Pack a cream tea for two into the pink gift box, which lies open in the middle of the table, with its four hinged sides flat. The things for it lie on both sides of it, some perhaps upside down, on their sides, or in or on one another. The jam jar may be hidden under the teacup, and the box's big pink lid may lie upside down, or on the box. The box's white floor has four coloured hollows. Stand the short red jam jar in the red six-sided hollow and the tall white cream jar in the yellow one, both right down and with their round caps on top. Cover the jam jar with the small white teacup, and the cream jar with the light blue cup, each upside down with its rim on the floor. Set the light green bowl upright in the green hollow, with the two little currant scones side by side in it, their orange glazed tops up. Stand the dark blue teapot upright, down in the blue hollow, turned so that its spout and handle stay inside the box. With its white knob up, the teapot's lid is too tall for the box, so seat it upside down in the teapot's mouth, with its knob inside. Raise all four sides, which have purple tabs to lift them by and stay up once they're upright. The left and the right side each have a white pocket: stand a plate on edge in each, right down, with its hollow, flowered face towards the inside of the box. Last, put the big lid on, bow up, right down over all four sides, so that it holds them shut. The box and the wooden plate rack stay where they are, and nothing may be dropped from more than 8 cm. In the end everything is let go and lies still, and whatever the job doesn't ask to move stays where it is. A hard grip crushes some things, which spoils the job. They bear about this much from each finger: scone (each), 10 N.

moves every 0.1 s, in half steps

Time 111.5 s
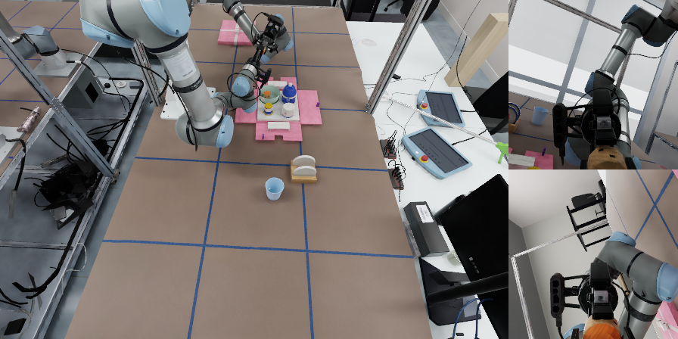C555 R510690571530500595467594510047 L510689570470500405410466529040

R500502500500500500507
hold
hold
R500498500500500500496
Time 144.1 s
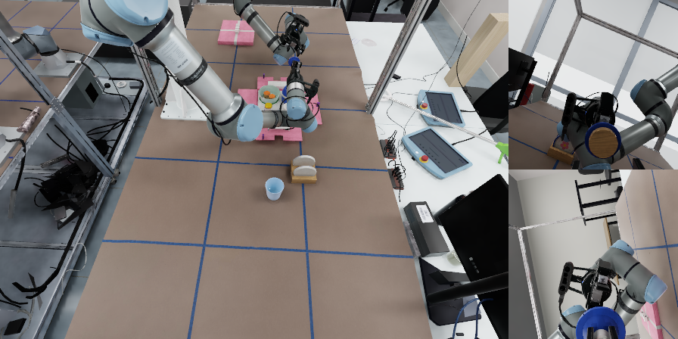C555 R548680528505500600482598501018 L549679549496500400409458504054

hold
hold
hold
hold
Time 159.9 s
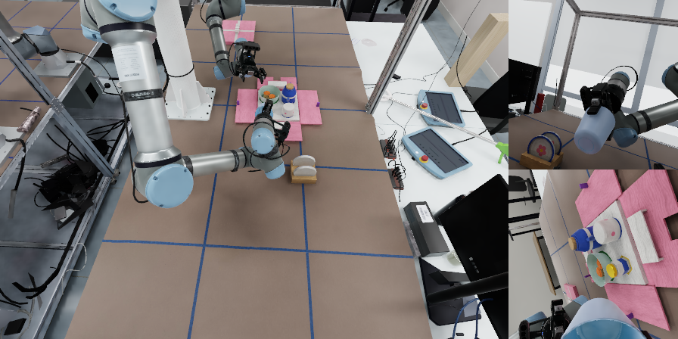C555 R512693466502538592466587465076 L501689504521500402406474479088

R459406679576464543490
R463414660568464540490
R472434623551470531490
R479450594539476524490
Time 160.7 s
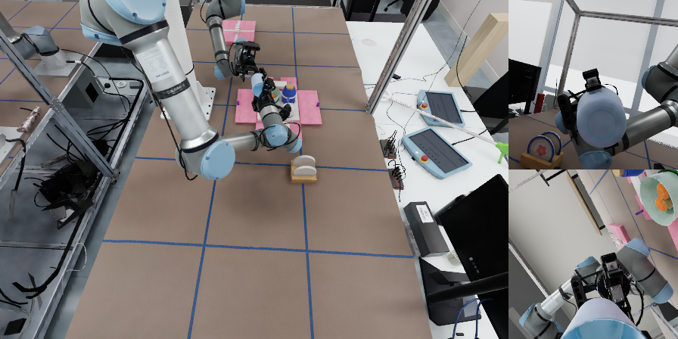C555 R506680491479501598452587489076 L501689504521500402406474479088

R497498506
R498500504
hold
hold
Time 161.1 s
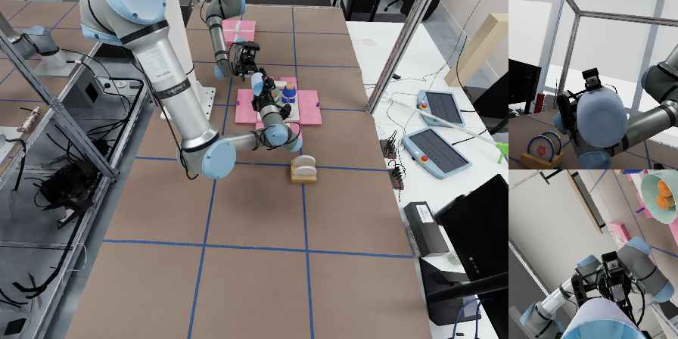C555 R506680492478500598451587489076 L501689504521500402406474479088

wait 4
L504490498
L508480495
L517460484
L524440474498498500500
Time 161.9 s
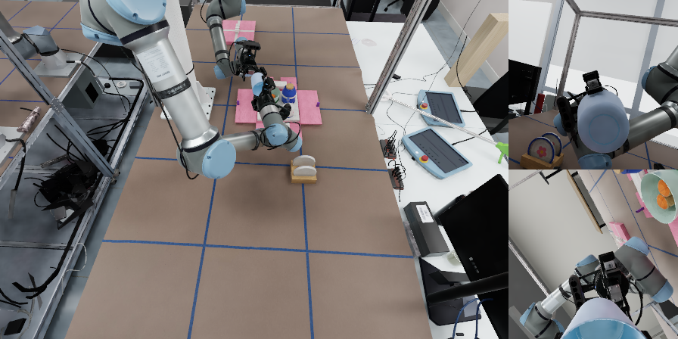C555 R506680492478500598451587489076 L502687503521500402406475479088

L526442459
L527446447
L524462435
L521474430
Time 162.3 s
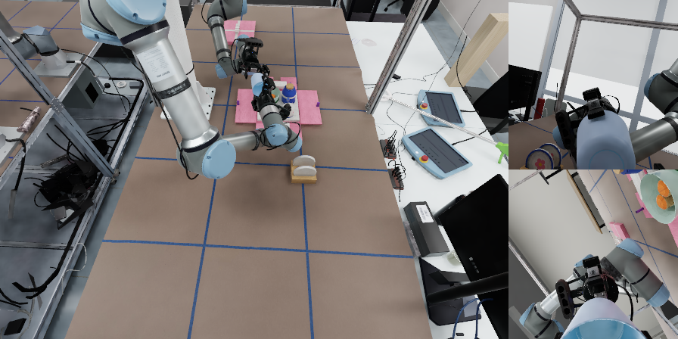C555 R506680492478500598451587489076 L505681498522499402406474479088

L519488430
L518494432
L515496444
L510498457
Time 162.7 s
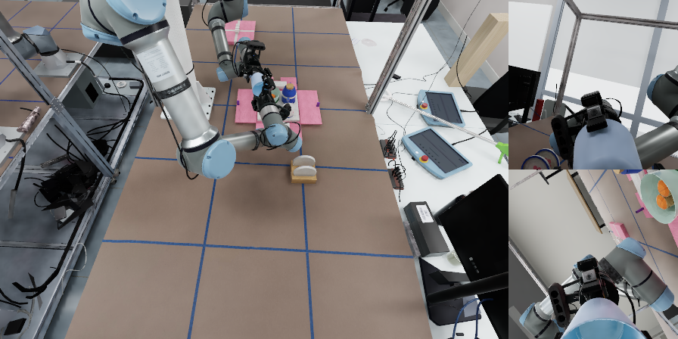C555 R506680492478500598451587489076 L507680490522499403406474479088

L507498471
L504498483
L503498490
L502498496
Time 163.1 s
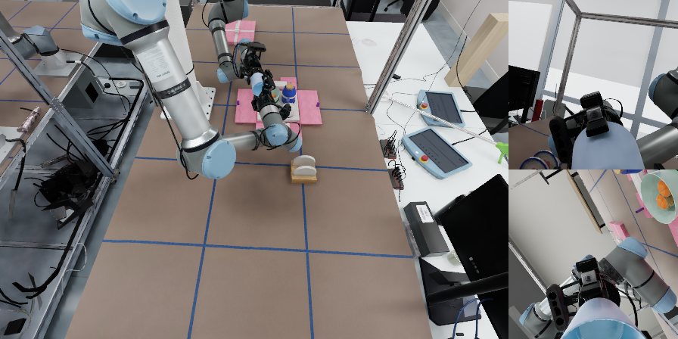C555 R506680492478500598451587489076 L508680487522499403406474479088

L500498498500500500460
L500498498500500500460
L500498500500500500460
hold
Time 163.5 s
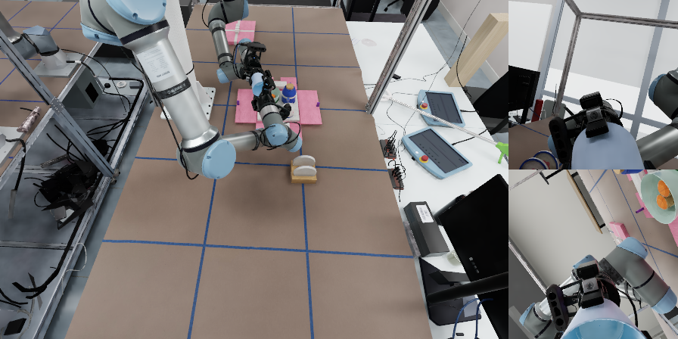C555 R506680492478500598451587489076 L508680487522499403406474479071

L500498500500500500460
L500500500500500500460
L500500500500500500460
L500500500500500500460
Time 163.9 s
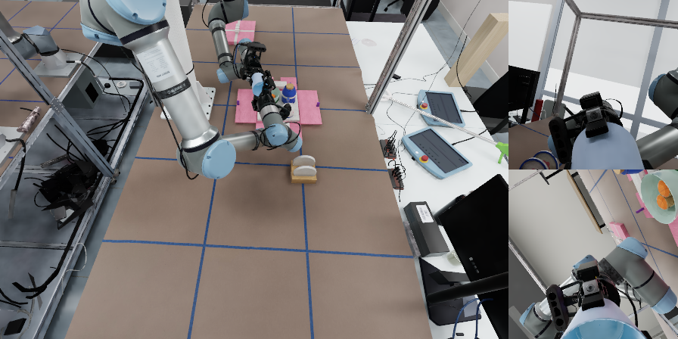C555 R506680492478500598451587489077 L508680487522499403406474479069

hold
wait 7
R500500500500500500514
R500500500500500500511
R500500500500500500511
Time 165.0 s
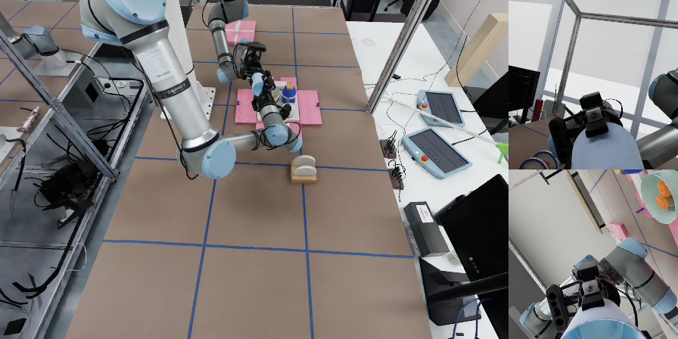C555 R506680492478500598451587489077 L508680487522499403406474479069

R500500500500500500511
R498500500500500500511
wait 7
R503500486
R507500469
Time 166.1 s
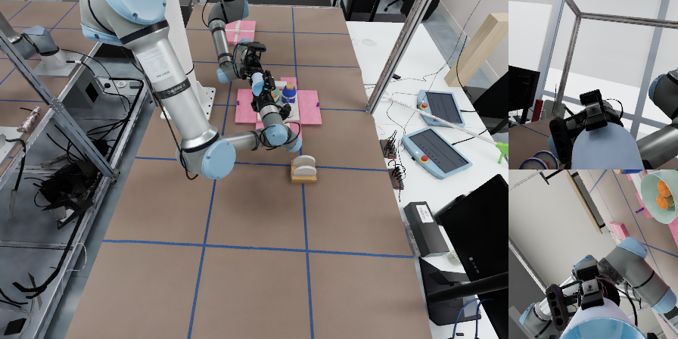C555 R506680492478500598451587489087 L508679487522499403406474479069

R515500430
R526500395
R526502369487510489460 L497506526506500501490
R524504353474520478460 L493514555514500503490
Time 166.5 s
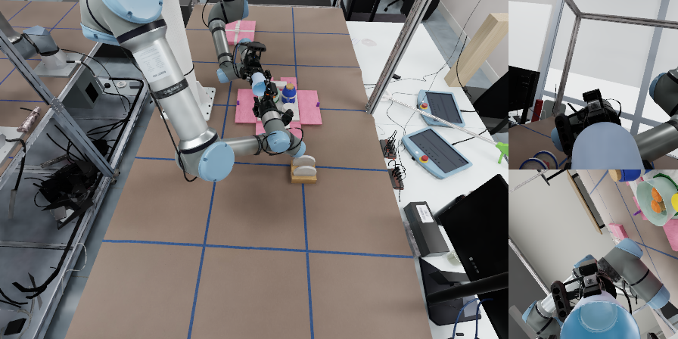C555 R508680481479501598452587489087 L508679488522500403406474479069

R515506344454532464460 L501536568541500510490
R509504342439540452490 L509556575564500516490
R503504339424542445460 L521574572586498522490
R500504337416540444465 L529588570603498524490
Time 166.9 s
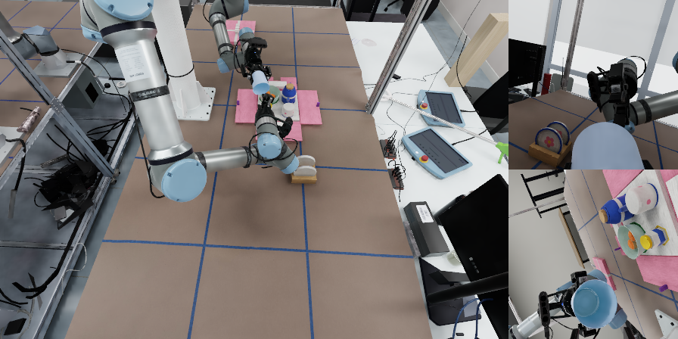C555 R510681463497526597466590475047 L509685495522523405407475473069

R496504334406532447480 L535596569613498527490
R494504330401526451480 L537600569619498529490
R491504326394516460486 L537600571621498531490
R489504320390508468500 L535598571623498530490
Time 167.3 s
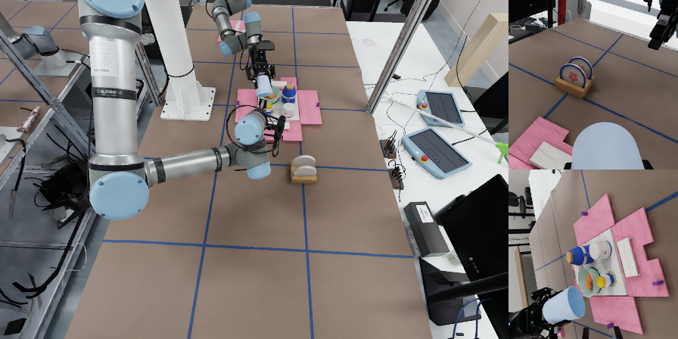C555 R510682443518560578479580444027 L513697502517566427410481461069

R486502316388496481500 L535594571623496530490
R486502308385488493500 L535594571626496532490
R483502301386478507500 L531592567615496529490
R478500293385472519500 L528594564607498528490
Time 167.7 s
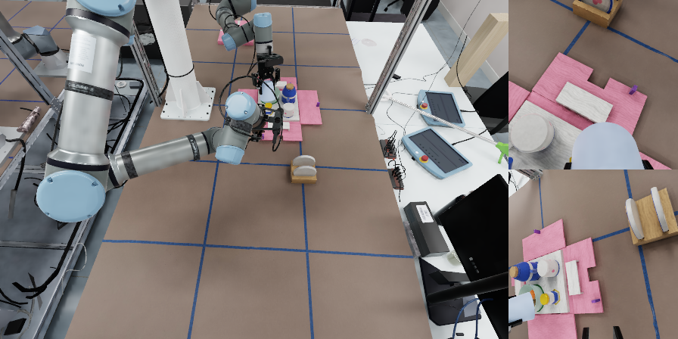C555 R510683425522584549484552416027 L518709509508595469412492453069

R477498299392470528500 L521586550581498522490
R473498304399468536500 L514580537560500516490
R472494330413470536500 L508564523537500510490
R470492354429474537500 L503552514521500506490
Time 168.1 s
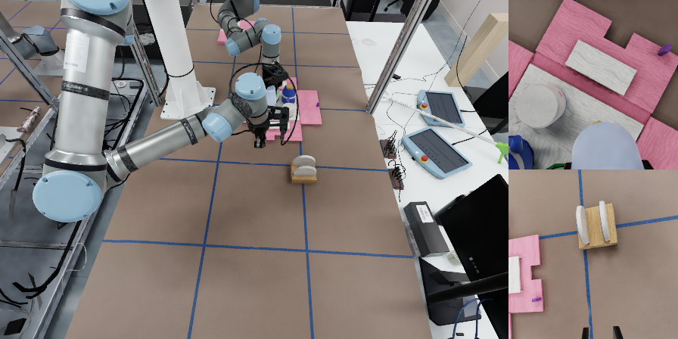C555 R510684408512598519489520403027 L520719514501600496412499452069

R471490390449480529500 L501536508510500503490
R477490426466486521500 L496524502
R484492459481492514500 L496514500
R494494480491496507500 L496508498
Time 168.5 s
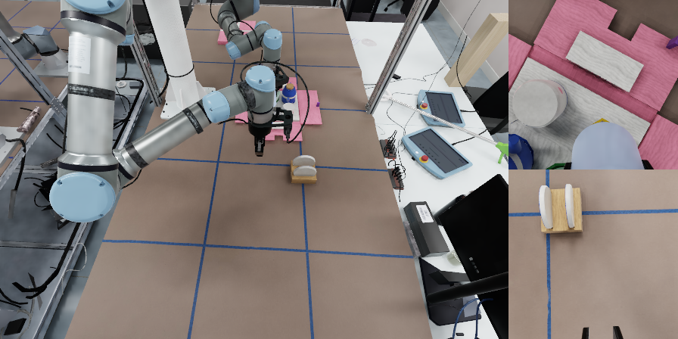C555 R507683397501600502495502400027 L521722515500600499413500452069

R497496492 L496506498
R502498496 L496504500
hold
hold
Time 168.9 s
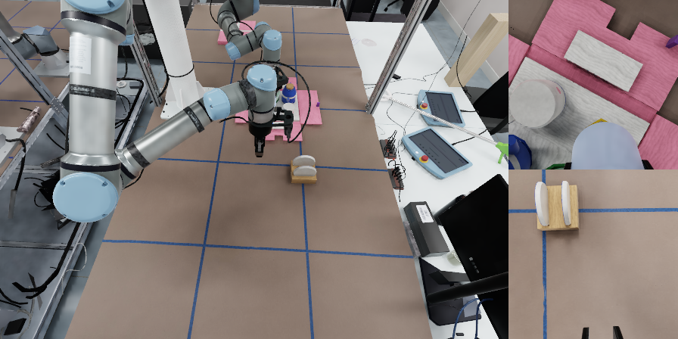C555 R507682396499600500496500400027 L520723515500600500412500452069

hold
hold
hold
L502502500
L502504500
